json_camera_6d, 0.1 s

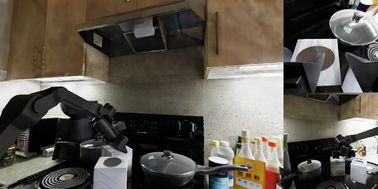R -93 262 682, 53 79 32, 57 -5 -82, 57. Camera 340, 3 -100 8
{"arm": {"position": [-0.093, 0.262, 0.682], "rotation": [0.627, -0.615, 0.477, 0.575, -0.048, -0.817], "gripper": 0.057}}

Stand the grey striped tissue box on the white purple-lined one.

{"arm": {"position": [-0.091, 0.266, 0.684], "rotation": [0.628, -0.608, 0.486, 0.580, -0.051, -0.813], "gripper": 0.051}}
